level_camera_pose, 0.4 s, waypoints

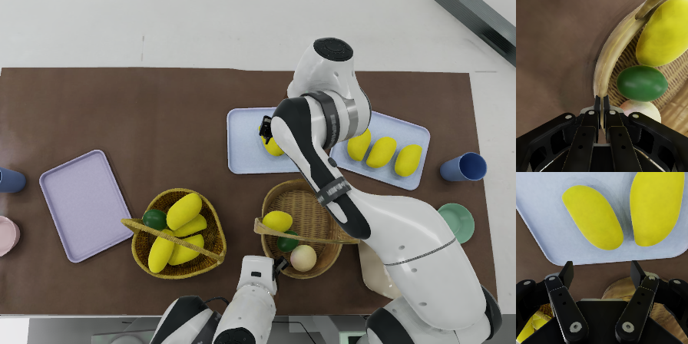R 77 745 200, -18 96 -22, 98 14 -17, 75. L 55 776 -131, 24 94 22, 70 -33 63, 6. Camera 851, 2 99 16, 100 -2 0
R519686300482596478598514483075 L514694217524594522570467563006

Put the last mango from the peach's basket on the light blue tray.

R524679282472592473575504434075 L514694217524595522570467563000
